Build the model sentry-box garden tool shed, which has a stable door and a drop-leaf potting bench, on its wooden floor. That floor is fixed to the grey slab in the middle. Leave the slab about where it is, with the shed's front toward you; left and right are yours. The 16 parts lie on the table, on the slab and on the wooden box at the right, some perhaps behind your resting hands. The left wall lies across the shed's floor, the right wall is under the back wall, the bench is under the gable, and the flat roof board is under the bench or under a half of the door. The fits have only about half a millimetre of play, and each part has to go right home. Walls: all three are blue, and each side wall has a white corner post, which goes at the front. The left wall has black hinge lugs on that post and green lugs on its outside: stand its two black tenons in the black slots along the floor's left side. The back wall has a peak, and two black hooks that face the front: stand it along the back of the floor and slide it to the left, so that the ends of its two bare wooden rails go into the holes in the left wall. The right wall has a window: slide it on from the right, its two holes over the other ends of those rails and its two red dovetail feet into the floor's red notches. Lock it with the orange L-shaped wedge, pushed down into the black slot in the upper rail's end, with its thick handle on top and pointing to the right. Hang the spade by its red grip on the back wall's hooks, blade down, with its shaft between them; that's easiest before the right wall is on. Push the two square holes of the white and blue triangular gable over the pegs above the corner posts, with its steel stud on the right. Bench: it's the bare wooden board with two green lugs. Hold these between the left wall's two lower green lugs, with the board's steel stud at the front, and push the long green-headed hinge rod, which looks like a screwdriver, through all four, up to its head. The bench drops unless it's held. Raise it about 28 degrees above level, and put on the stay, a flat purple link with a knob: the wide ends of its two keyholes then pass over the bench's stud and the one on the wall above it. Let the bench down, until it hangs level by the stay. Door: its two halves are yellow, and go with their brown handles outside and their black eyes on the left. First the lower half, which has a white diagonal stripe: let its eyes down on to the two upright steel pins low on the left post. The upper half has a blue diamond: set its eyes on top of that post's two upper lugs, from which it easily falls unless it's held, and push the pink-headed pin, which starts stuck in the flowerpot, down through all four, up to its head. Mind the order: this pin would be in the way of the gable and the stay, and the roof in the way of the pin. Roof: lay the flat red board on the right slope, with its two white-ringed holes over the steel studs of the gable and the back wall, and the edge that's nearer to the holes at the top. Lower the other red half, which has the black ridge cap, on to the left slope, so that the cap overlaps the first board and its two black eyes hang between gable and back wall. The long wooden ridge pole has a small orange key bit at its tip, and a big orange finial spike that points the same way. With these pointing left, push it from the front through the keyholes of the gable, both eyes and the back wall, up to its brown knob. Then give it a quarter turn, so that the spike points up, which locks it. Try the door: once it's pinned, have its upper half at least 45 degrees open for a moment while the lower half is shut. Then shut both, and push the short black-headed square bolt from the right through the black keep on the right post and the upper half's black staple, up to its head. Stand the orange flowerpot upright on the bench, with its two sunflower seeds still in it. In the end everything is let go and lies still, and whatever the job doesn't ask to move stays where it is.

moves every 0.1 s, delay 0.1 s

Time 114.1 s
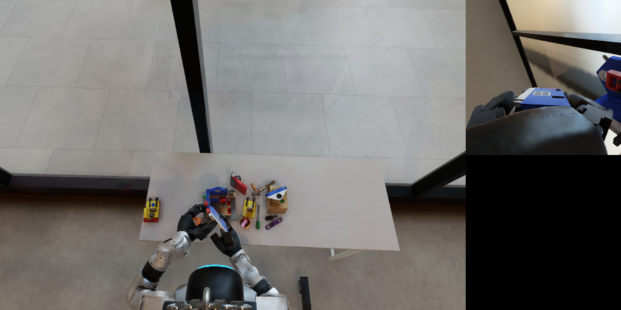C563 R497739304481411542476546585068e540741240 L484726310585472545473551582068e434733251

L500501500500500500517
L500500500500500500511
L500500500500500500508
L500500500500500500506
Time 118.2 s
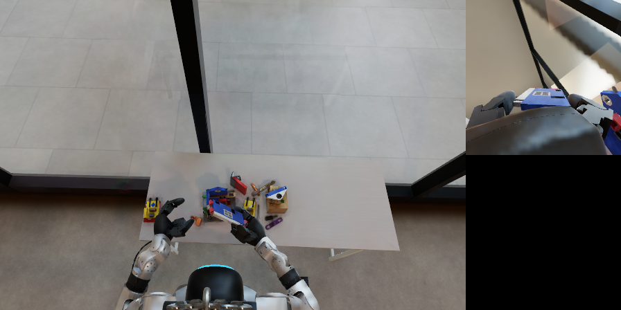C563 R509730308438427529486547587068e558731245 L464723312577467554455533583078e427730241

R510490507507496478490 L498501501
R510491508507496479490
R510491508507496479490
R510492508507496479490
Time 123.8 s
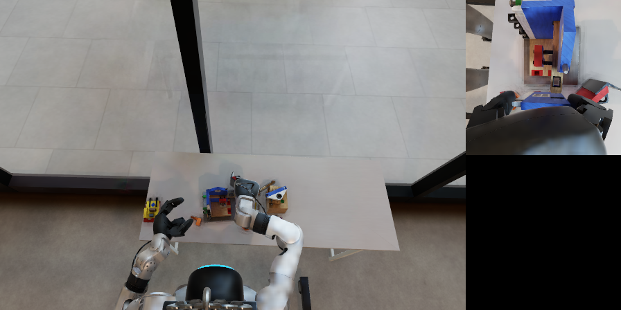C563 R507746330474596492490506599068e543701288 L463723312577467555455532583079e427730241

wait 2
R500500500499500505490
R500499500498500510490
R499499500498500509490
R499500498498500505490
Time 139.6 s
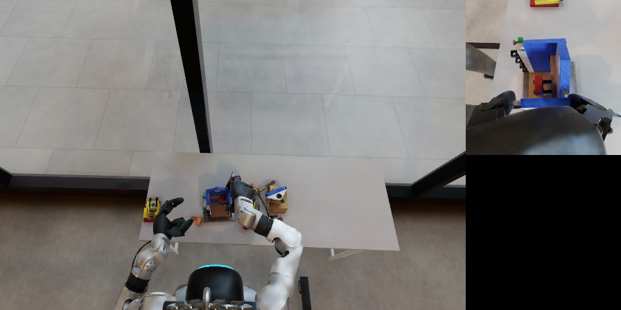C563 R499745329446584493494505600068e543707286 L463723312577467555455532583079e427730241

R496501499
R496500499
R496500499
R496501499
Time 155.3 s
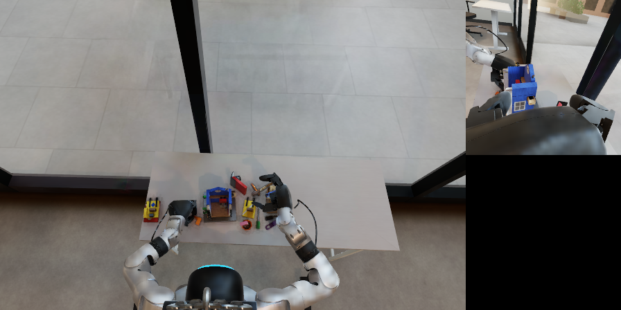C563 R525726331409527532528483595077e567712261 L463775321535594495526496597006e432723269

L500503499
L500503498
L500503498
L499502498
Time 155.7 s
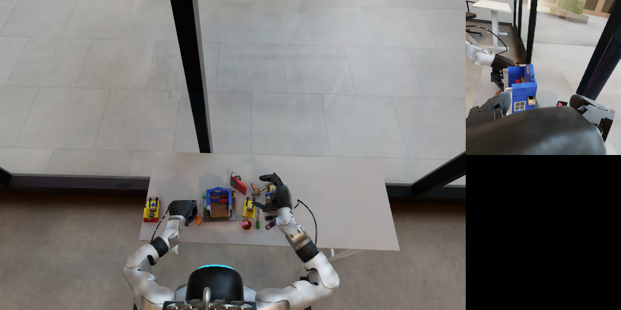C563 R525726331409527532528483595077e567712261 L463775321535594495526495596006e432723269

L499502498
L500502498
L500502499
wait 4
L500496499
L500492499
L501483499
L502476501
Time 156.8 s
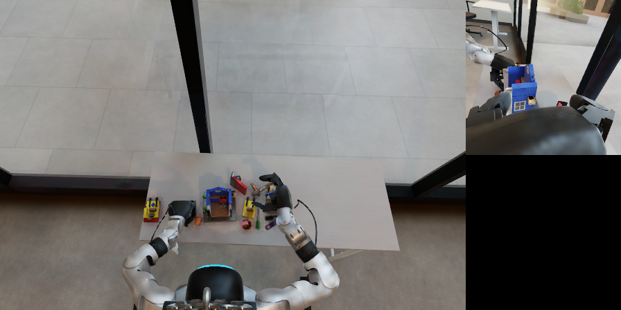C563 R525726331409527532528483595077e567712261 L463774320534594494526497597005e432722269

L502480502
L503487503
L502494503
L501495504
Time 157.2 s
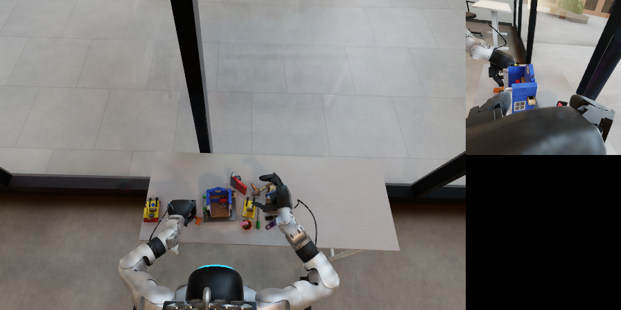C563 R525726331409527532528483595077e567712261 L463770320534594493526497596005e430721269

L500495504
L500495504
L501496503
L501498502
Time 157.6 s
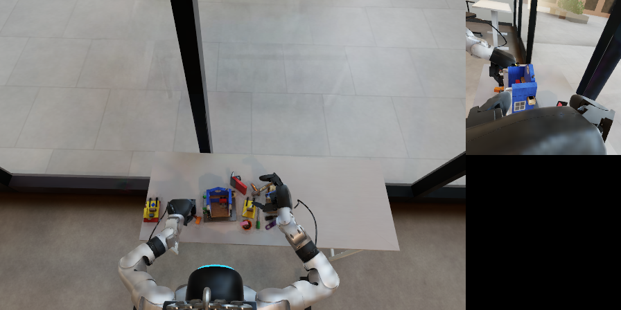C563 R525726331409527532528483595077e567712261 L463769320534594494526497597005e430720269

hold
hold
hold
L499497500
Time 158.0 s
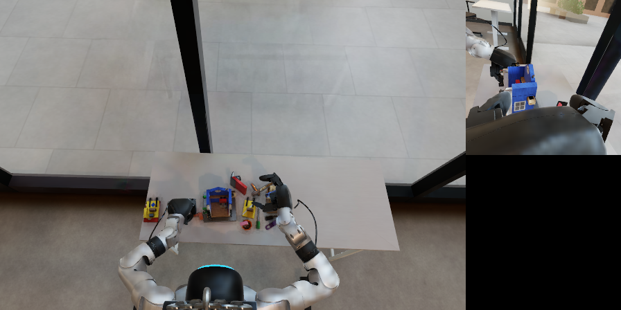C563 R525726331409527532528483595077e567712261 L463769321535594494526496596000e430720269

L498494500
L496488500
L495484501
L494481501
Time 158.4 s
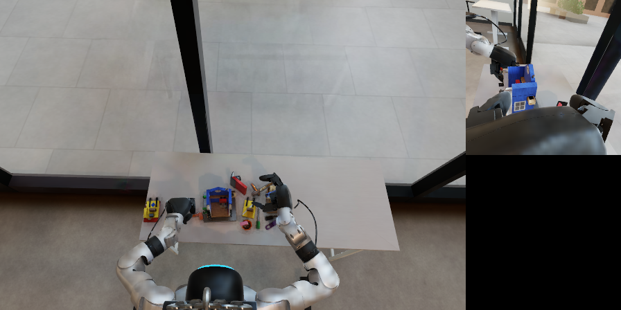C563 R525726331409527532528483595077e567712261 L462766321534594494526496597000e428719269

L494480500
L496487500
L499494500
hold
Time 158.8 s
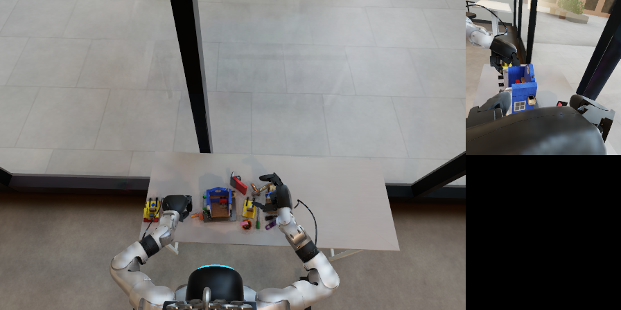C563 R525726331409527532528483595077e567712261 L460760321534594494526496597000e426716269

hold
hold
L501502499500493499516
L501505498499486499516
L500507498499480499514
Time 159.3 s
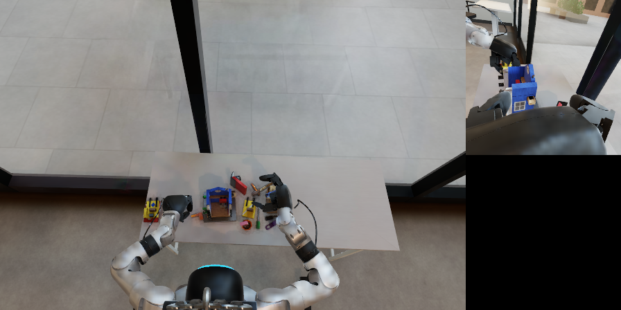C563 R525726331409527532528483595077e567712261 L461761321535593495522496597002e427717269

L498509498499478500510
L497509498499478501508
L496509498499478501506
L496511498499478501505
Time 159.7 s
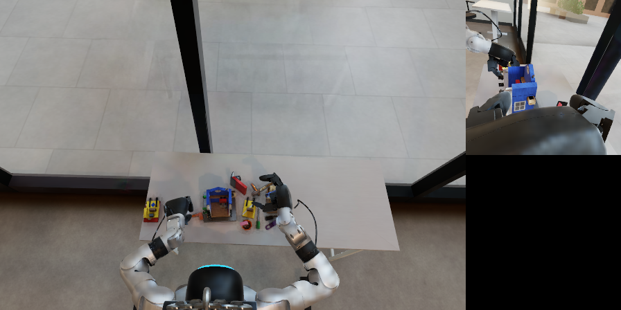C563 R525726331409527532528483595077e567712261 L462763321537593503498497600009e431722269

L496512498499479501505
L495511498499485502505
L495509498499490502505
L497510498500493502505
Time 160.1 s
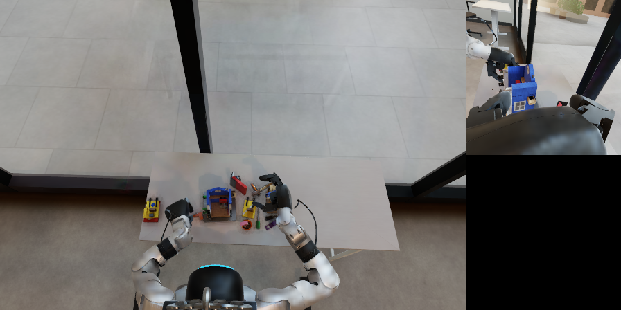C563 R525726331409527532528483595077e567712261 L462766320536593510477498597010e437727269

L500511498500494501500
L500511499500495502500
L499509500500496502500
L498507499
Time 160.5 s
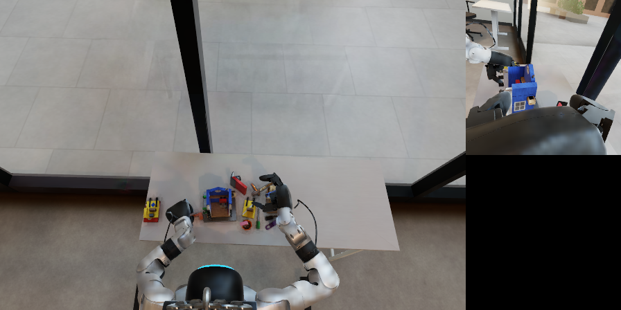C563 R525726331409527532528483595077e567712261 L462768320535593513470498595010e440729268

L498504498
L499503498
L499503498
L499503498
L500502498
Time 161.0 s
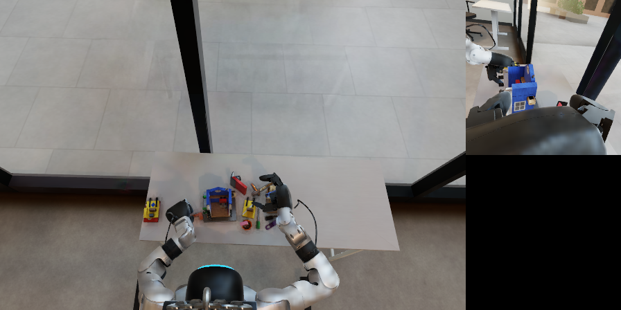C563 R525726331409527532528483595077e567712261 L462769320534593513468498595010e441730268

L501502498
hold
hold
hold
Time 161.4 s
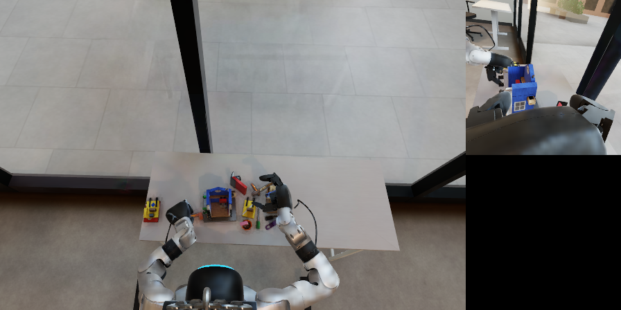C563 R525726331409527532528483595077e567712261 L462770320534593513469498595010e441730268

hold
L501503500
L502505501
L502507502
L502507502
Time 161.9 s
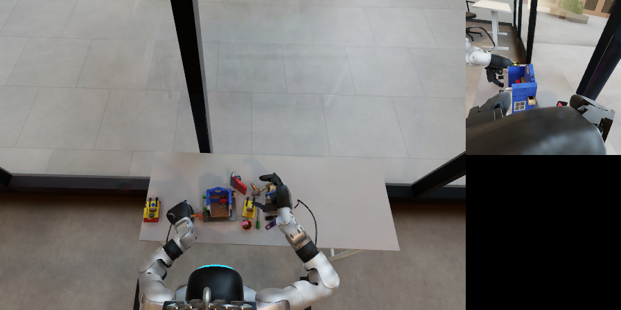C563 R525726331409527532528483595077e567712261 L463771320534593513469498595010e442730268

L502507502
L502507502
L502507502
L502508502
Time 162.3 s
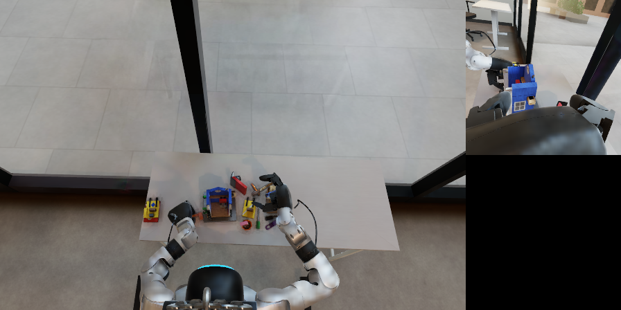C563 R525726331409527532528483595077e567712261 L463773320534593513469498595010e443731268

L501506501
L500506501
L500506500
L501504501
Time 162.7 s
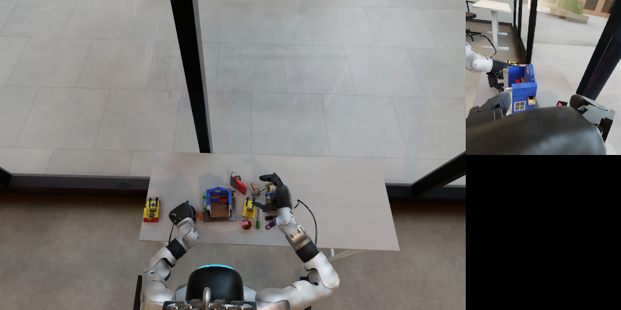C563 R525726331409527532528483595077e567712261 L464775321533593514469497595011e444731268

L500500500500500500500
L500500500
L500500499
L498500498
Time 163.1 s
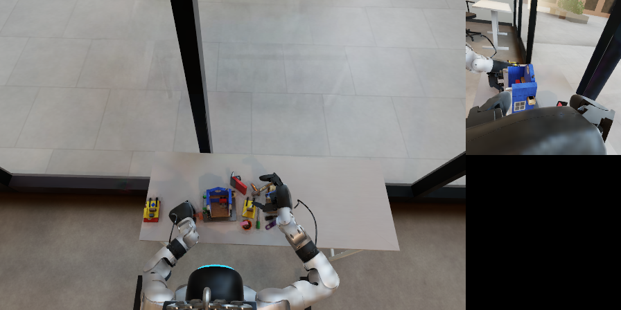C563 R525726331409527532528483595077e567712261 L463775321533593514469496595013e445731268

L499499497
L499499498
hold
L501500499500500500486
L500501500500500500486
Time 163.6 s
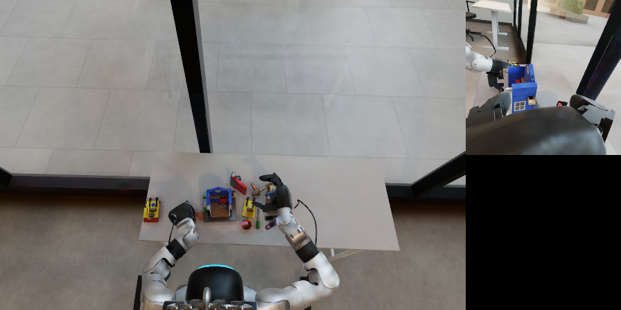C563 R525726331409527532528483595077e567712261 L463775321532594514468497595011e444731268

L500501500500500500492
hold
hold
L500502500
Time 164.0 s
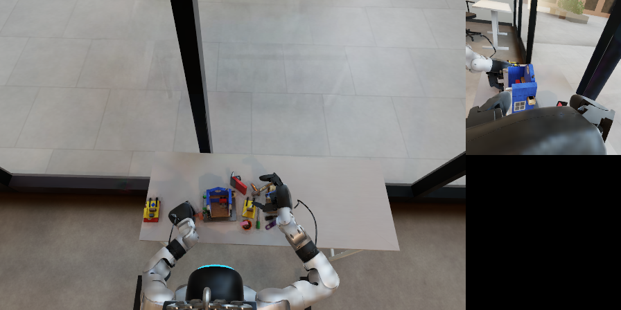C563 R525726331409527532528483595077e567712261 L463775321532594514468497595005e444731268

hold
hold
hold
hold
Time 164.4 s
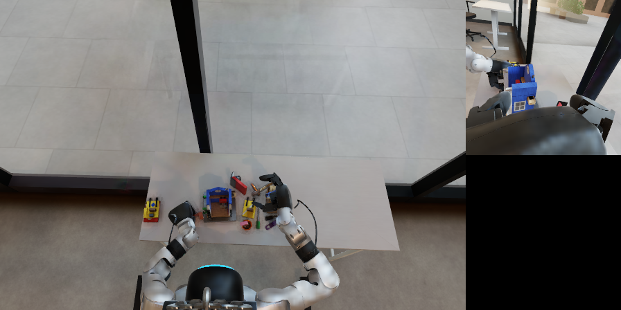C563 R525725331409527532528483595077e567712261 L463775321532594515469496595005e444731268

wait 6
L499497498
L498492499
L496484499
L495478500
L497483500
L501490500
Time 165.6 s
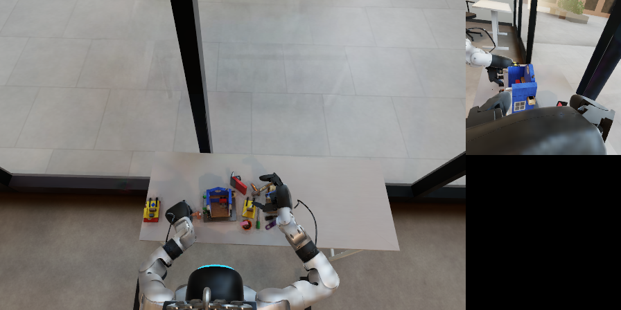C563 R525725331409527532528483595077e567712261 L460771321531594514468496595005e442730268

L502496501
L501497501
L501498501
L501498502
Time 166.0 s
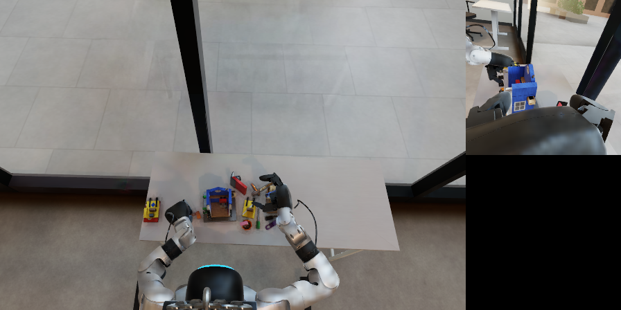C563 R525725331409527532528483595077e567712261 L461769320532594514468497595005e441729268

L500498502
L500498501
hold
hold
hold
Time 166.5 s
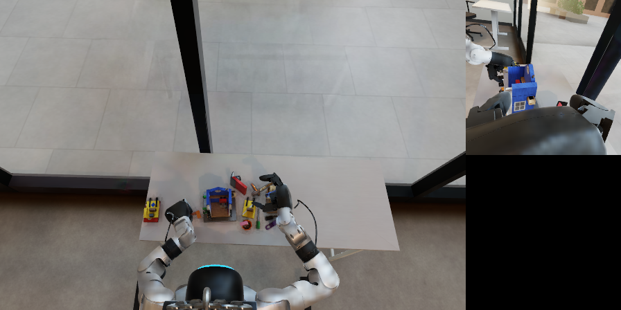C563 R525725331409527532528483595077e567712261 L461769321532594514469497595005e441729268

hold
R495499486499501506460 L497495500501500500499
R490498471497502513460 L495490501502501500499
R489495473498502513460 L496491501
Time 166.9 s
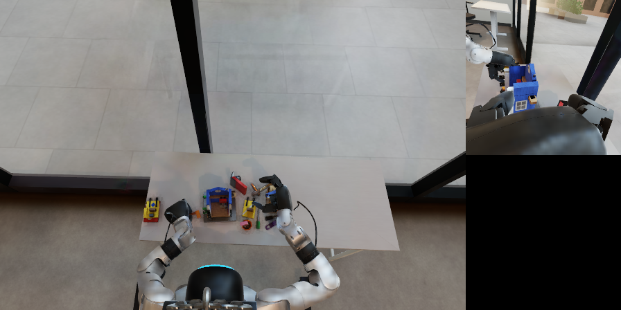C563 R525727328409525533530485594063e568713260 L460768321532594515469496595005e440729268

R486491475499502515476 L496486501504502500499
R485493475498503517488 L495479502507503500499
R483496471496503520500 L493467504511505500499
R483495473497503521500 L494462505514506500499
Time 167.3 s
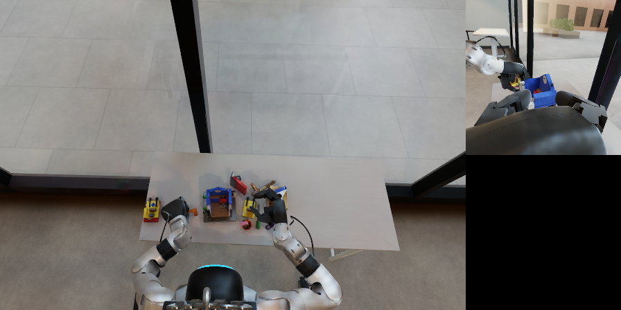C563 R521726318407510536535495593031e569715253 L458762322532593519471490595005e436727268

R487495482498502515500 L497471504511505500499
R488497485498501514500 L500470503513505500499
R487499485497502515500 L501466504515505499499
R488501485497502514500 L499467504515505499499
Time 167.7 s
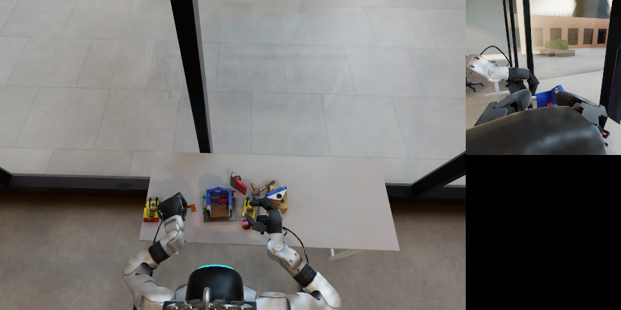C563 R517725312408494539539504592031e568719248 L457751323534589530478477595005e431724267

R486502485496502515500 L503466504517505498499
R485503485496502517500 L506463503519505498499
R488503488497501513500 L505471503515504498499
R487503490497501514500 L508471501516503498499
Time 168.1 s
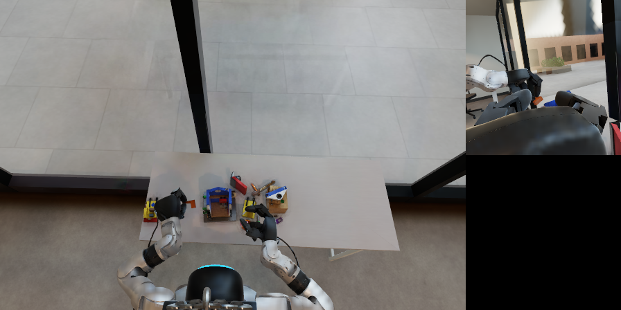C563 R513726308413479544541515590031e565724244 L459740324539581543483461590005e429723265

R485504490496501516500 L511470500519504497499
R481506491495502521500 L518466498523504495499
R480507494494503520500 L521468497524504494499
R478507499494503520500 L525472494524503493499
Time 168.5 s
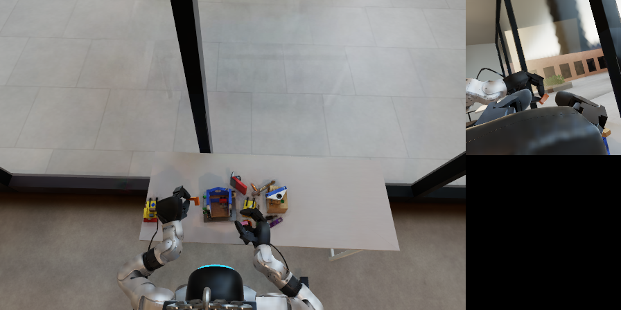C563 R509726306420463547540526588031e559730242 L464730324546569557485443581005e429724264

R477508502494502520500 L526477492524503494499
R479505505496501515500 L529483490522502494499
R481501506497499509500 L527488490520502494499
R484499505498498505500 L522493491515501495499e518516491
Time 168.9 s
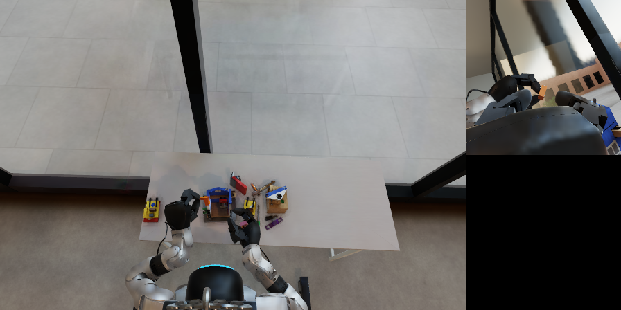C563 R503727309432449553538537585031e551737242 L474722321553547571482425563005e434729262

R488501501498498503500 L517499493511500497499e515513490
R491504497497498502500 L515501494509500498499
R493503495498497501500 L513503495507500498499
R493502495498497502500 L511504495505500498499
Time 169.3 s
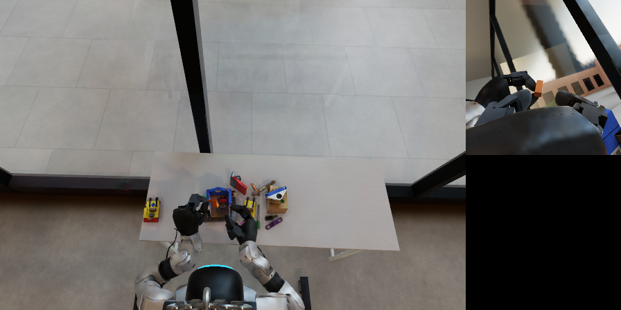C563 R502727311433448554538538584031e548738245 L480721319556534576478418553005e439733260

R492501495498497502500 L510504495504500499499
R493501495499497502500 L509504495504500499499
R494501496 L509505496504501499499
R496500497 L510505496504501499499
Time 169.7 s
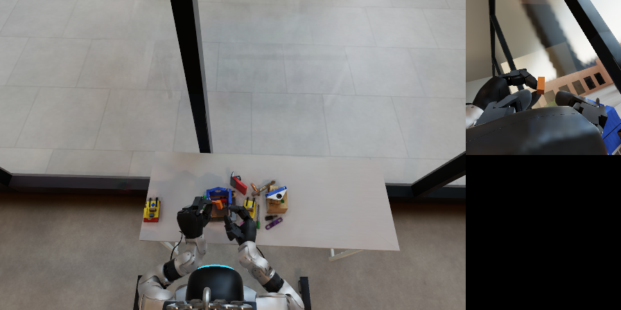C563 R501728310433448553536539584031e548738245 L483722318556529577476416548005e442735259

R498500498 L508504496
L505503497
L502502497
L501502498
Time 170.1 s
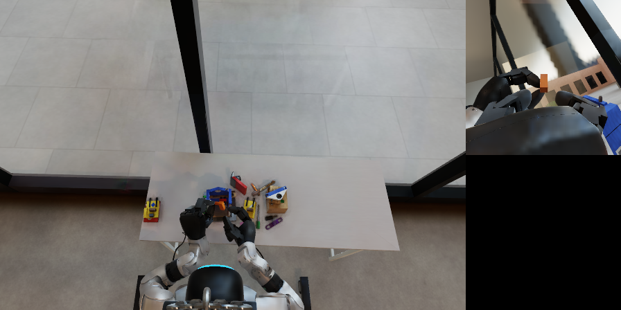C563 R500728310432448553535540585031e548738244 L485722317557526578476415546005e443735258

L502502498
L502502498
L501502498
hold
hold
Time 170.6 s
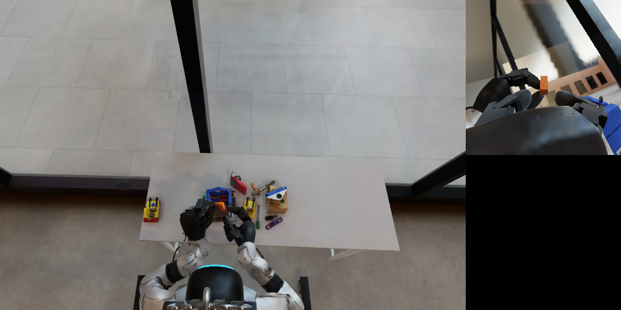C563 R500728310433448552535540585031e548738244 L485723317557526578476415546005e443736258

hold
hold
R496496503
R492493507501500499500
R489492509
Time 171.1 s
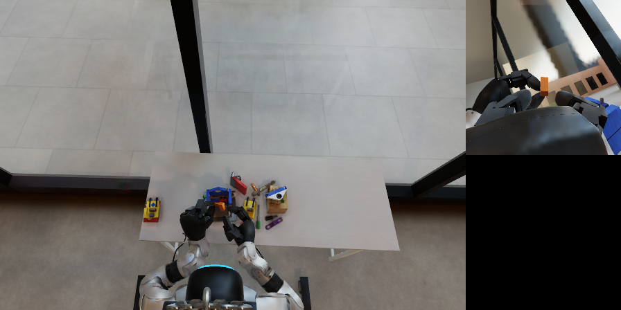C563 R499727310433447552535539585031e547738245 L485723317557526578476415546005e443736258

R489494509501500499500
R491497507
R493498506
R496500504
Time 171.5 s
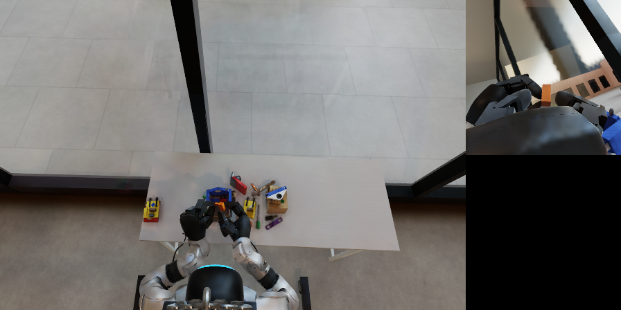C563 R496723313433446551534538586031e544739249 L485723317557526578476415546005e443736258

R498502503
R500503502
R500502502
hold
